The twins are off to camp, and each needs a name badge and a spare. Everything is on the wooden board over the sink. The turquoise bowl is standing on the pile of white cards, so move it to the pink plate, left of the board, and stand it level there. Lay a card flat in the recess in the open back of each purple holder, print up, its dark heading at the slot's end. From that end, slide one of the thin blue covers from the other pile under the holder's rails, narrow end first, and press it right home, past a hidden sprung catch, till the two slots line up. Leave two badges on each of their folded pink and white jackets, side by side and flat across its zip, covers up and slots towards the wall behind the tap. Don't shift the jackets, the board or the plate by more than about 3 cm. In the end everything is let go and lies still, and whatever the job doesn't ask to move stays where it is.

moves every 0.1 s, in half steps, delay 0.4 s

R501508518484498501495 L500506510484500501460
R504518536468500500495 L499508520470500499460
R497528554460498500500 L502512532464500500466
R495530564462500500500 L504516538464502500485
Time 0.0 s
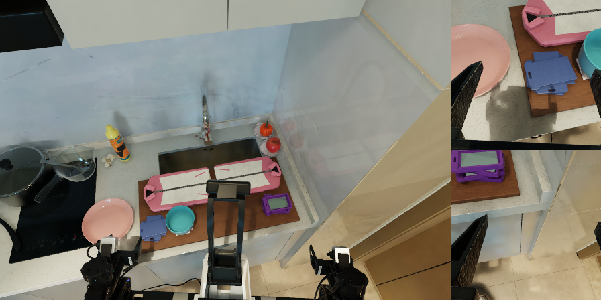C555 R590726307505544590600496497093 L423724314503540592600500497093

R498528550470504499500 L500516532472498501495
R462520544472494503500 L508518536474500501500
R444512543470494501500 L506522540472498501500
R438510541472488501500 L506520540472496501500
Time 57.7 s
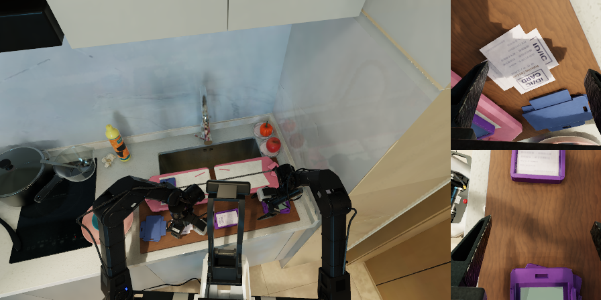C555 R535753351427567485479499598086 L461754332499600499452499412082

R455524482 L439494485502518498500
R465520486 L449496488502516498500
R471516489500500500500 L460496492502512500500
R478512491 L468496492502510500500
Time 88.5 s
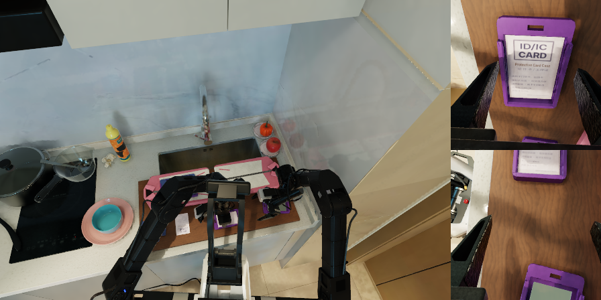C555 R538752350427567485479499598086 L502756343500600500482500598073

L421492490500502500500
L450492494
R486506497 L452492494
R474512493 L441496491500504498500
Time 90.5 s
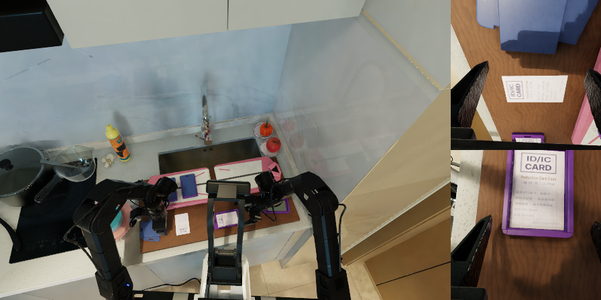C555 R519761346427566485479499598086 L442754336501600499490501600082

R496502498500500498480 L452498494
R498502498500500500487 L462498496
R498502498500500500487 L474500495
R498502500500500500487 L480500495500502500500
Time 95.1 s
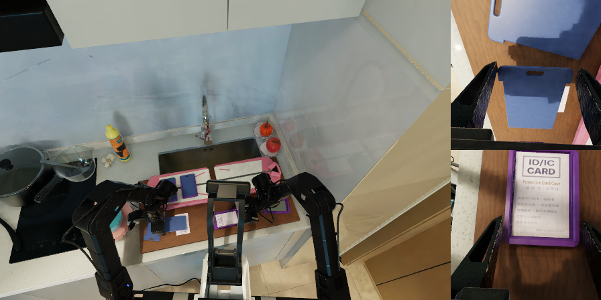C555 R517762346427567485479499598066 L450754335495600499486500599067

L540502504500500502490
L532502504500498502490
L530502505
L534502506500498502490
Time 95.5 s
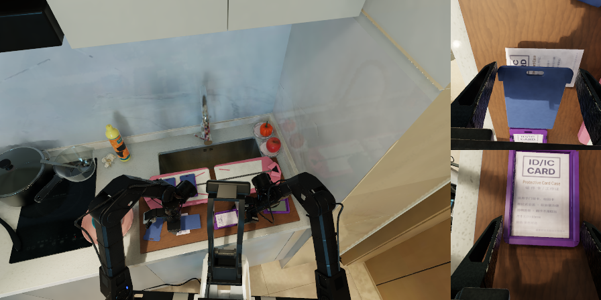C555 R517762346427567485479499598066 L462755336493600498484500599067

L526502505
L522502503
L512500503
L510502504500498502490
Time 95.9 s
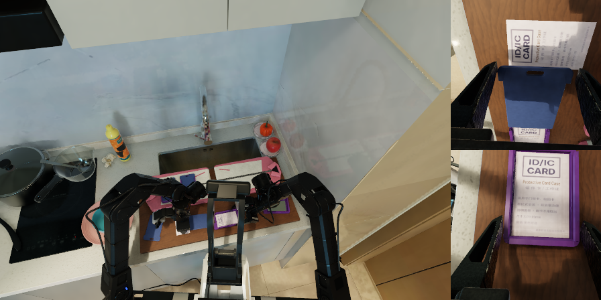C555 R517762346427567485479499598066 L467755337492600498482500598067

L510504506
L512508503
L512508503500498500490
L510506506
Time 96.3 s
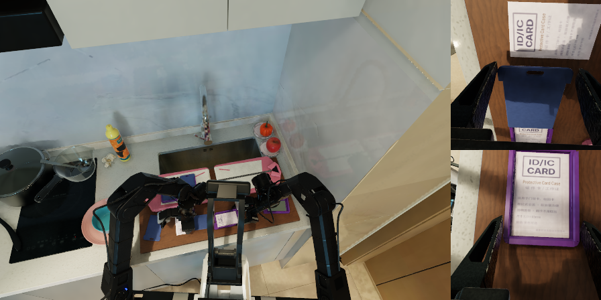C555 R517762346427567485479499598066 L471756337491600498482500598067

L506502504
L502498504
L502496504
L502496504
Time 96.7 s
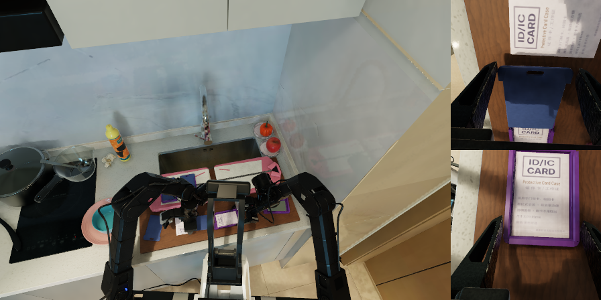C555 R517762346427567485479499598066 L472758337490599497481501598067

L502496504
L500496504
L500498502
hold
hold
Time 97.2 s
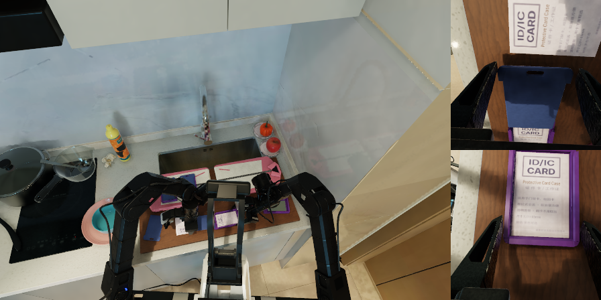C555 R517762346427567485479499598066 L472758337490599497481501598067

L496508498500496502490
L494516498502494502490
L504516500
L512512499
L518508501500502498490
L520506501
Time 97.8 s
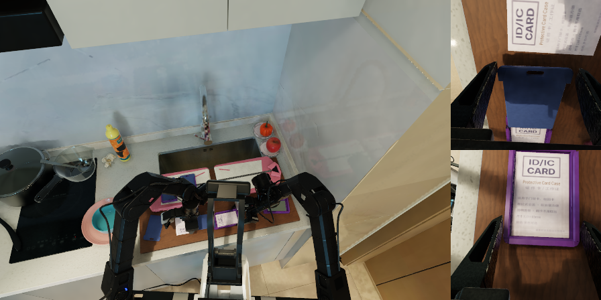C555 R517762346427567485479499598066 L473758338491600499479499598067

L524504503500500496490
L530506507500500492490
L536508508502500490490
L541508510504500490490
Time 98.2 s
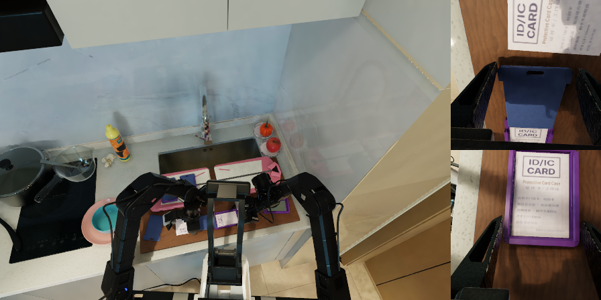C555 R517762346427567485479499598066 L475760337490600499479499598067

L547508512502502492490
L551506510502500492490
L553506511
L547506512
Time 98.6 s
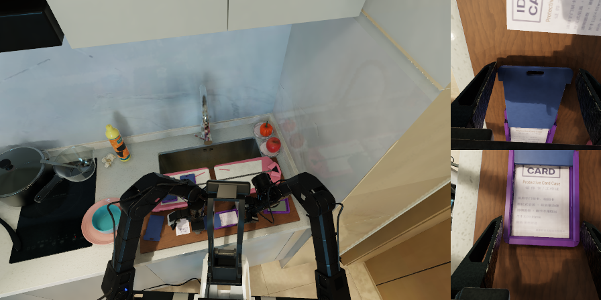C555 R517762346427567485480499598066 L481761339495600500479499598067

L532504508
L526504505
L524502505
L526502505
